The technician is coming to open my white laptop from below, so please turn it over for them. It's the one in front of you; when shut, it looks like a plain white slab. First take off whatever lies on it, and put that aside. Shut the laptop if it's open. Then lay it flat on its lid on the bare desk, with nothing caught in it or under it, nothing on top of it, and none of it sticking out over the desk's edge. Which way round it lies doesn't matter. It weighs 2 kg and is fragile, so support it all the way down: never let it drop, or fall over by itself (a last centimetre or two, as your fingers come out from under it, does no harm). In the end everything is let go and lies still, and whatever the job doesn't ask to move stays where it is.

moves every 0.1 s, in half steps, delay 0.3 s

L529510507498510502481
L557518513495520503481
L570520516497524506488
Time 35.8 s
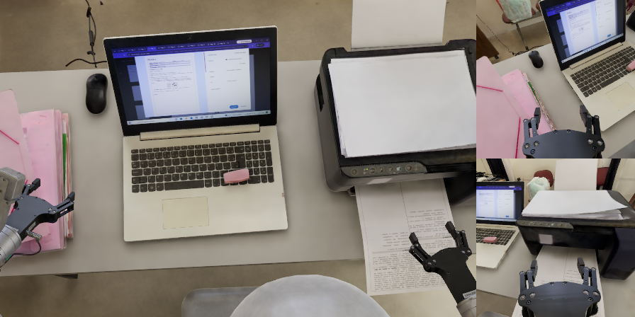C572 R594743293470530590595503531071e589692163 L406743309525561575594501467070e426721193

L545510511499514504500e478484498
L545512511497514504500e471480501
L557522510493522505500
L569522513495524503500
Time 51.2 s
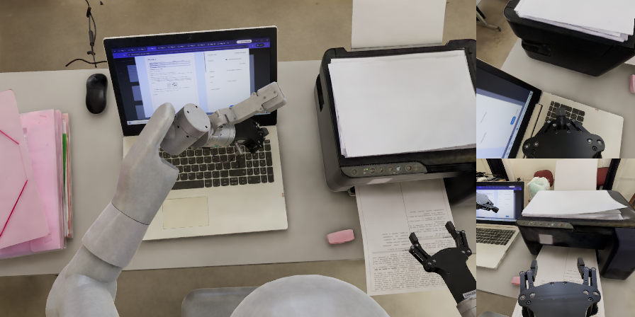C572 R594743293470530590595503531071e589692163 L512752346558576530545500411000e434718261

L464482533500492500500
L457476539500490498500
L448472546500488500500
L466480531500492500500
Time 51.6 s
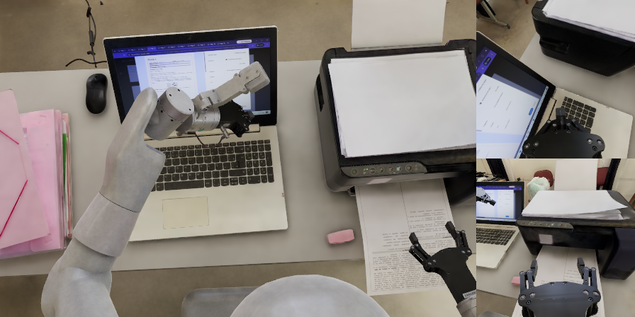C572 R594743293470530590595503531071e589692163 L504748353556576533551500414000e433715263

L466478531500492500500
L455476537500488500500
L446470546502486500500
L464482531500492500500
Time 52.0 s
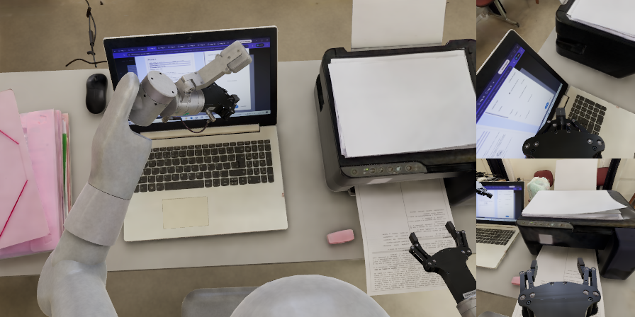C572 R594743293470530590595503531071e589692163 L496743362554576537557500418000e431711267

L464482531500492500500
L455476539500488500500
L448470544500486500500
L465480529500490500500
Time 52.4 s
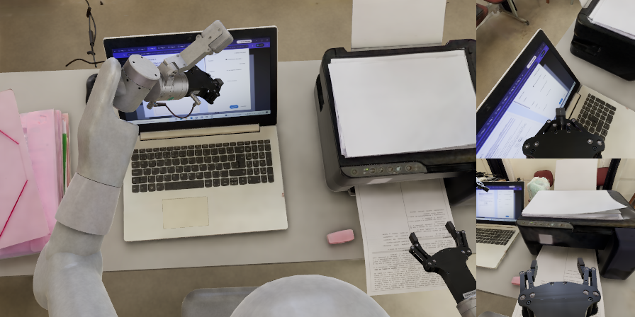C572 R594743293470530590595503531071e589692163 L487738369551576541563500422000e430708269

L464482531500490500500
L455482541500486500500
L449474548500484500500
L468482531500490500500
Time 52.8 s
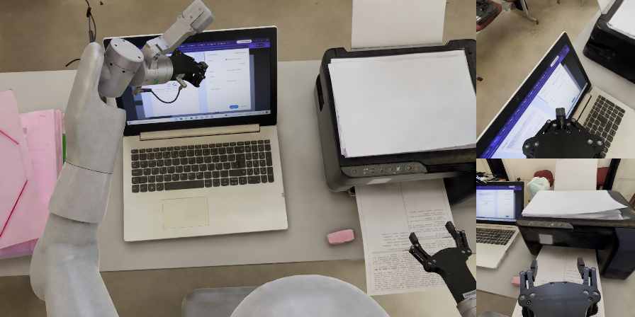C572 R594743293470530590595503531071e589692163 L478734376548576545569500427000e429703273

L470488536500486500500
L460494548500478502500
L453492553500474500500
L474494532500486500500
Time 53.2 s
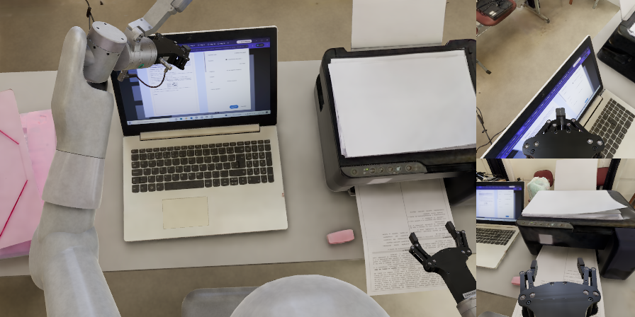C572 R594743293470530590595503531071e589692163 L469730384543576549576500435000e430699276

L476500533500484500500
L468504543500476500500
L471504542498478500500
L486502524498488500500
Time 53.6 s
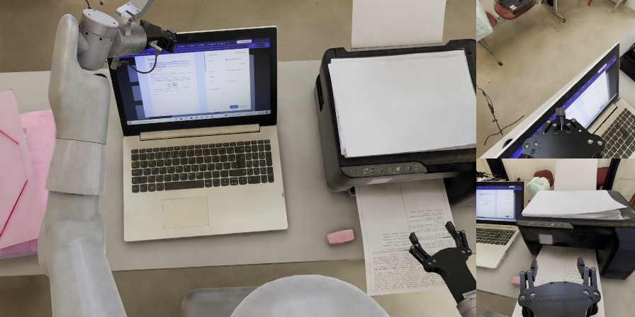C572 R594743293470530590595503531071e589692163 L461729393535576555585500447000e434696280

L488500520500490500500
L486504522500488500500
L488502522500488500500
L491502519500490500500
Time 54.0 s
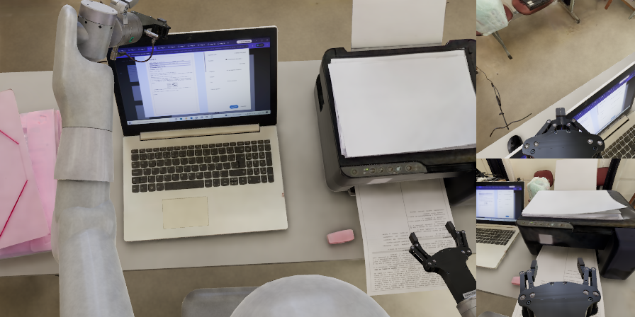C572 R594743293470530590595503531071e589692163 L456730399527577558591500458000e438692284

L494502513500492500500
L496502512
L496502510500496500500
L494500509500494500500
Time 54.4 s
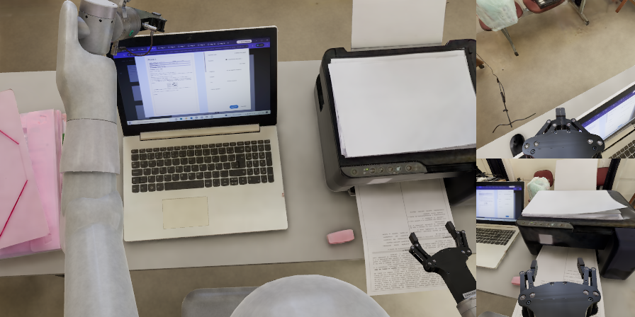C572 R594743293470530590595503531071e589692163 L453730403522577560594500466000e442690286

L497502508
L499502508500496500500
L499500508
L504500503
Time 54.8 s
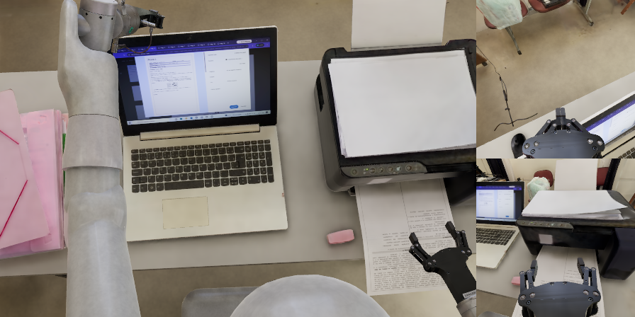C572 R594743293470530590595503531071e589692163 L451731405520577561595500469000e443688287

hold
hold
hold
hold
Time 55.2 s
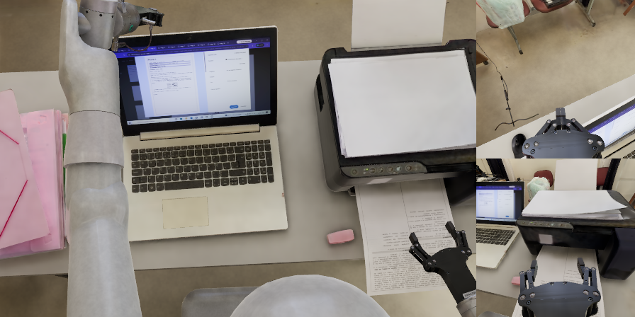C572 R594743293470530590595503531071e589692163 L450731406518577561596500471000e444687288

hold
hold
hold
hold
L504530501
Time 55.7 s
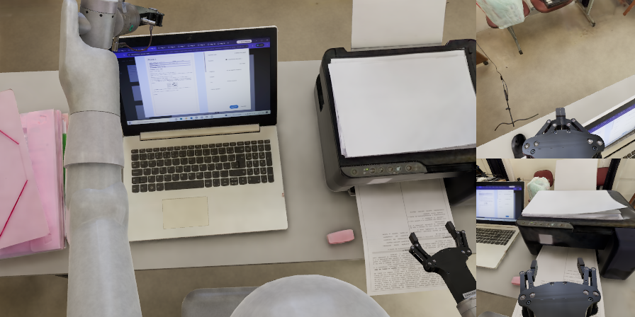C572 R594743293470530590595503531071e589692163 L451731406519577561596500471000e444687288

L508560499
L507560495
L505538481
L506524466
L504504454502506498500
L505486448505514497500
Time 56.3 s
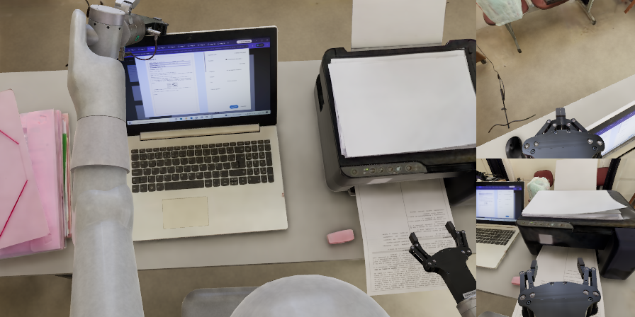C572 R594743293470530590595503531071e589692163 L452740406519577561596500471000e445691286

L504482438507520497500
L505476432507522497500
L506482428505520497500
L506486428505520497500
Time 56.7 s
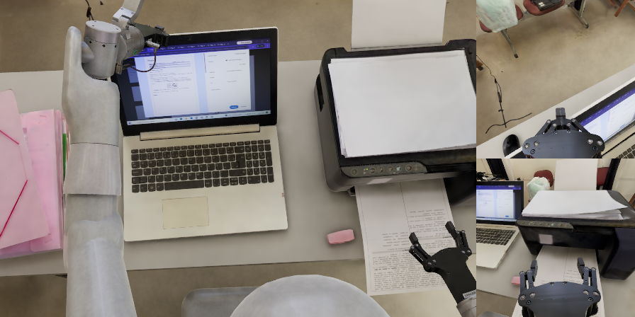C572 R594743293470530590595503531071e589692163 L454737399523574563594500466000e440701280

L505490432505518497500
L505494432502514498500
L506494428502512498500
L506496430501510496500
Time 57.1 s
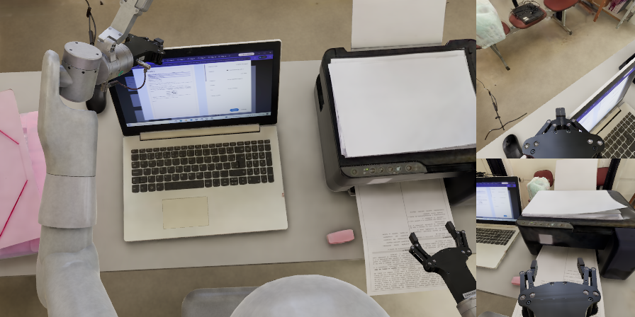C572 R594743293470530590595503531071e589692163 L456728385537567564587500450000e428708268

L504502430498508498500
L504504426
L504504430498502500500
L506510430500504500500
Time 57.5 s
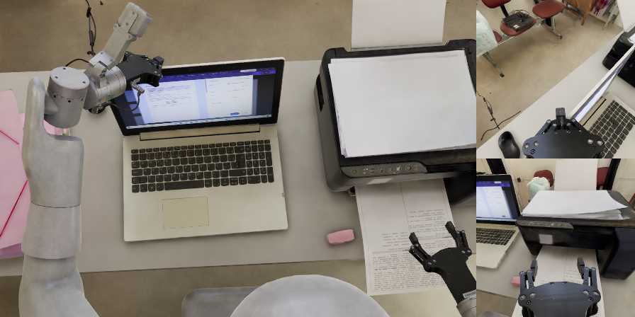C572 R594743293470530590595503531071e589692163 L458724371544564563582501443000e421712258

L506514428500504500500
L506516430
L506522430498504500500
L506526428500506500500
